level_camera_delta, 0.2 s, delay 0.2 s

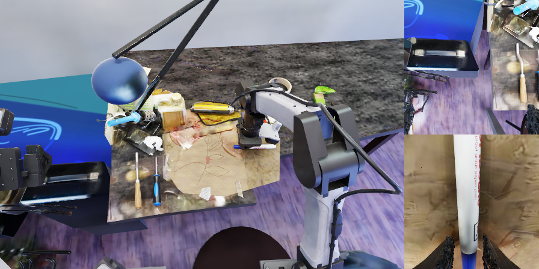R 146 690 400, -2 100 -1, 1 -1 -100, 26. L -343 397 192, -9 82 57, 99 4 10, 94. Camera 709, 0 84 54, 100 0 0

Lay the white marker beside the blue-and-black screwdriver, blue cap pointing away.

R537442503506500497511 L500500500500500500500
